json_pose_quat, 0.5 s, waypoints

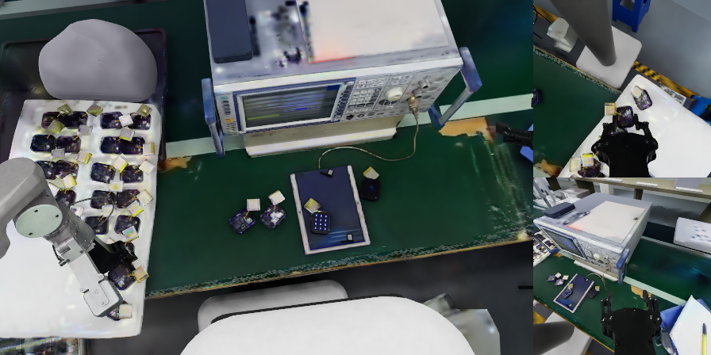R 362 -424 273, 74 32 -59, 42 -91 3, 70. L 251 298 48, -31 -16 -94, -49 87 1, 41. Camera 117 28 861, 33 -5 -94, -15 -99 0
{"right": {"position": [0.362, -0.424, 0.273], "rotation": [0.082, -0.870, -0.198, -0.444], "gripper": 0.070}, "left": {"position": [0.251, 0.298, 0.048], "rotation": [0.171, 0.252, -0.952, 0.038], "gripper": 0.041}}

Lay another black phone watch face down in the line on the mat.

{"left": {"position": [0.286, 0.215, 0.070], "rotation": [0.147, 0.497, -0.851, 0.082], "gripper": 0.028}}
